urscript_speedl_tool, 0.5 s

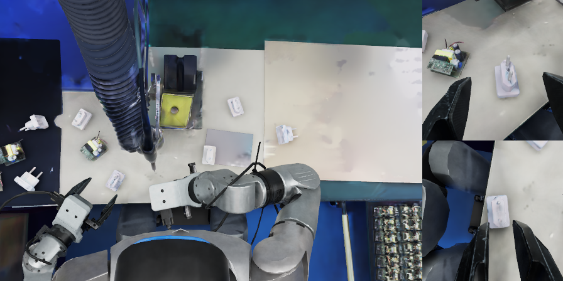R -20 794 -30, -48 87 -9, -18 1 98, 19. L -171 800 -24, 49 50 71, 83 -1 -57, 59. Camera 857, 8 99 10, 100 -8 0

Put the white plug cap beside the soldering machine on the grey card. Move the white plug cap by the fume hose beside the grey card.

speedl(in_tool([-0.007, -0.002, 0.051, 0.00, 0.00, 0.00]), a=5) # right
rq_move(153) # right
speedl(in_tool([-0.020, 0.006, 0.049, 0.00, 0.01, 0.01]), a=5) # left
rq_move(153) # left
